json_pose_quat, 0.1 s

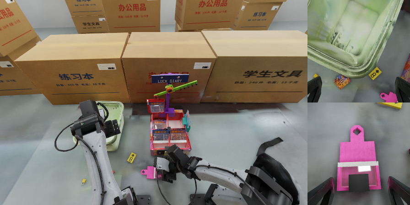R 140 46 39, 7 65 -76, 100 -8 2, 75. L 248 311 273, 41 17 -89, 38 -92 0, 98. Camera -71 69 822, 68 1 -73, -1 -100 -2
{"right": {"position": [0.140, 0.046, 0.039], "rotation": [0.229, -0.688, -0.638, -0.260], "gripper": 0.075}, "left": {"position": [0.248, 0.311, 0.273], "rotation": [0.044, -0.955, -0.190, -0.225], "gripper": 0.098}}

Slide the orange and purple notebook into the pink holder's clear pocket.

{"right": {"position": [0.137, 0.043, 0.050], "rotation": [0.236, -0.681, -0.643, -0.259], "gripper": 0.074}, "left": {"rotation": [0.043, -0.955, -0.189, -0.225]}}
